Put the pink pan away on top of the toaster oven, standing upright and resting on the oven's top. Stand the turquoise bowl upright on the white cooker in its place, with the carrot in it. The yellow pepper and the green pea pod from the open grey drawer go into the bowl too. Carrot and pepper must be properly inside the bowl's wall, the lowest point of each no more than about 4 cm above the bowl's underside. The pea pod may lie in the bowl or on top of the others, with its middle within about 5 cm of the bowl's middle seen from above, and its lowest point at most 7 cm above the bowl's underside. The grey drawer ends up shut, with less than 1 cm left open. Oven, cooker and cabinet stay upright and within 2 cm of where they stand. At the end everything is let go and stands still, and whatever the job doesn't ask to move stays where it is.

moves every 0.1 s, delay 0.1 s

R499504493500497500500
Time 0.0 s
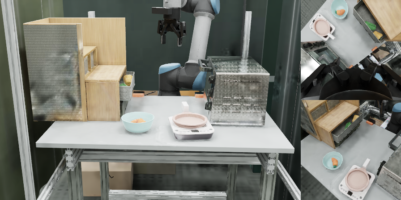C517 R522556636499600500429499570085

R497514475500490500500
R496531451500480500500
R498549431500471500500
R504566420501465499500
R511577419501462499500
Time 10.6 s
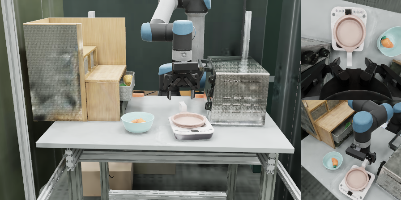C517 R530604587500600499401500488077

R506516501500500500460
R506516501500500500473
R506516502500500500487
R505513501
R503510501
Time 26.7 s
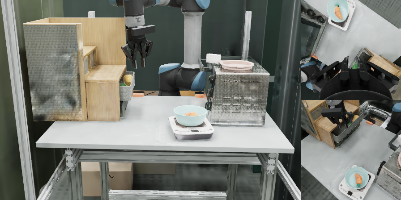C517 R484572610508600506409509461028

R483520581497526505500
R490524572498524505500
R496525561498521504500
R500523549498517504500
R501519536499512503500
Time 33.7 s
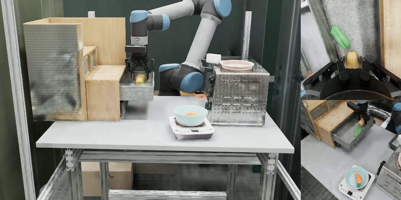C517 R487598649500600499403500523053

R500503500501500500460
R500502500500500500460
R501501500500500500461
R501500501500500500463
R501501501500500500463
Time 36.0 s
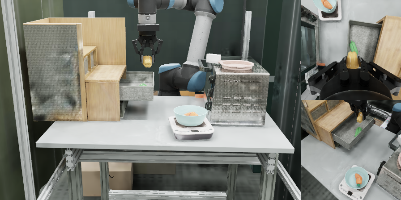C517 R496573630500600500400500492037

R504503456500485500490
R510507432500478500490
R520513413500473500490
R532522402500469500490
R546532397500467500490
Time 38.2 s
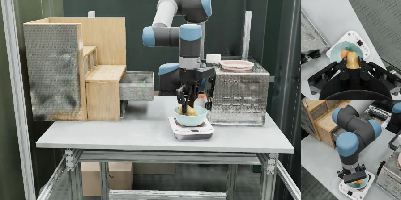C517 R533605559500600500439500421037

R500505501500500500514
R500503500500500500511
R500502501500500500511
R500501501501500500507
R500485501
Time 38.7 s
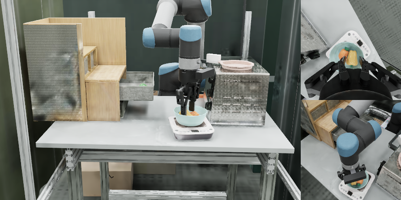C517 R533605559500600500439500421048

R500469500
R492457518499508500480
R485456536498517499480
R486470531498515499481
R494487513499506500500
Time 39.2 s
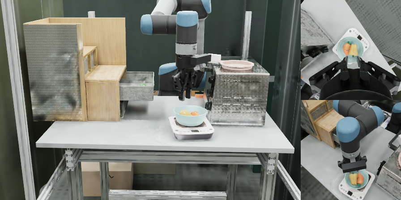C517 R530590568501600499428500430028

R500499500
hold
hold
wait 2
R494497506500503500500
R480489524499510499500
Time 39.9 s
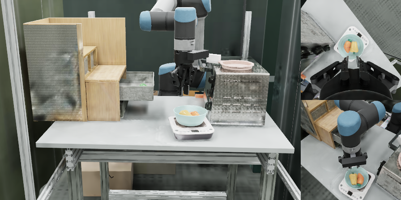C517 R529590568500600499428500430028

R462482550498519499500
R450478575498528499500
R449481591498533499500
R455488599498536499500
R467497597497535499500
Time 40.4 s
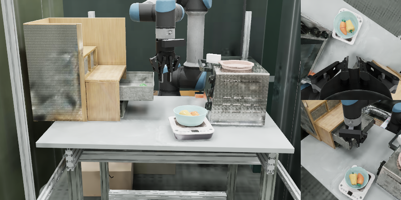C517 R508582605501600495404499471028

R478505587497533499500
R489509567498526499500
R495509542499517499500
R499505519500507500500
R500502505
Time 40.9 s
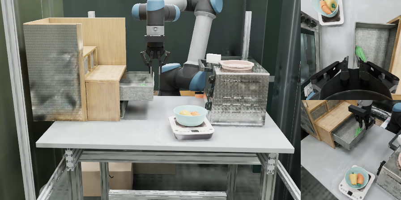C517 R504585628500600493400500502028

hold
hold
hold
R500507500
R500513500
R500517501
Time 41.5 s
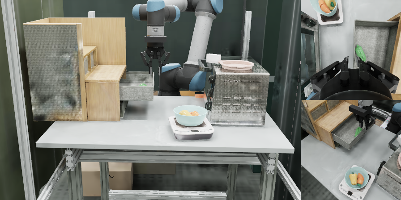C517 R504587628500600493400500502028

R500515501
R503515500
R505515500
R505512500
R502512500
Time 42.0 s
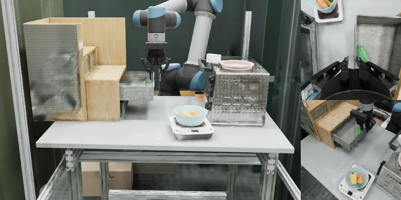C517 R505593628499600493400499502028

R501515500
R501519501
R501518501
R501513500
R501509500
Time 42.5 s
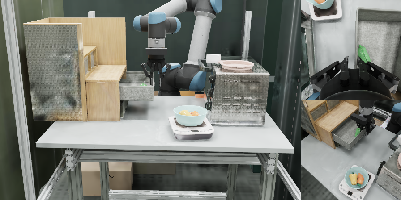C517 R505599628499600493400499502028

R495505500500500499522
R489504501500500499522
R484503501500500499522
R485502501500500500510
R490501500
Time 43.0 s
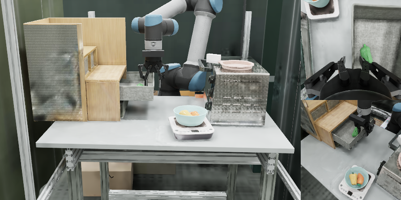C517 R500600629500600493400500502050

R494501500
R497478499496498500500
R498455499491496500500
R486449497489496500507
R473463497490497500507
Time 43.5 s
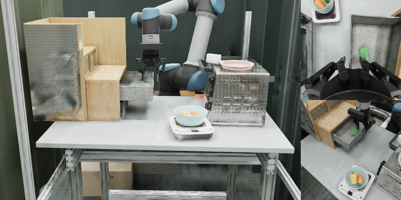C517 R499589628500599484400500498050

R463472496491497500509
R463471497491496500500
R476481498494498500500
R489491499
hold
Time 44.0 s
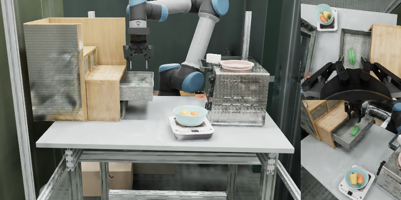C517 R486580627502597474400500495059

hold
hold
R500505499501498500500
R500511499502497500500
R501516499503496500500
R501517499503497500500
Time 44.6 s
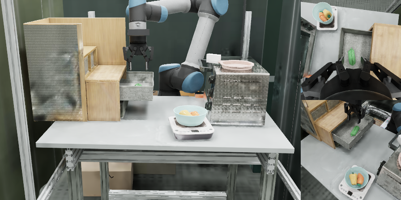C517 R486582627502597476400500492059

R501518499502496500500
R501515499502497500500
R501515499502497500495
R502516499503497500495
R501519499503496500500
